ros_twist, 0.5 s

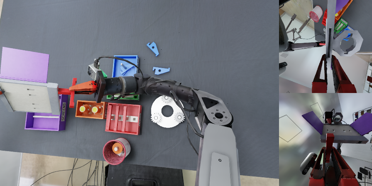R 361 63 267, -19 76 62, -47 49 -74, 12. L 360 228 355, -10 -80 -59, 88 21 -44, 12. Camera 297 -210 676, 13 19 -97, 1 -98 -19

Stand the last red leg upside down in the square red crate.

right_twist: {linear: {x: -0.001, y: -0.009, z: -0.005}, angular: {x: 0.01, y: 0.00, z: 0.03}}
right_gripper: {position: 0.000}
left_twist: {linear: {x: -0.001, y: -0.001, z: 0.000}, angular: {x: 0.00, y: 0.00, z: 0.00}}
left_gripper: {position: 0.000}
